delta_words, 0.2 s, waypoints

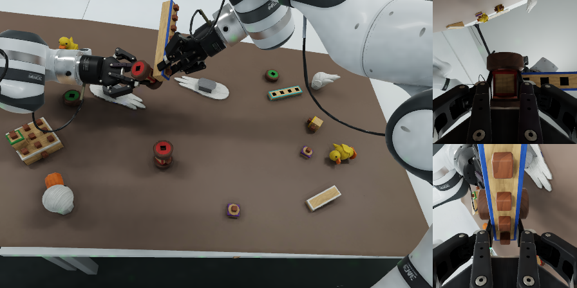R -43 532 548, -75 60 -26, 55 80 24, 32. L -94 569 551, 100 -5 -5, 3 -34 94, 32. Camera 714, 14 84 53, 99 -16 0

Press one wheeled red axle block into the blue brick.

R right 0 close 32 L right 1 down 2 away 1 tipaway 0 close 32
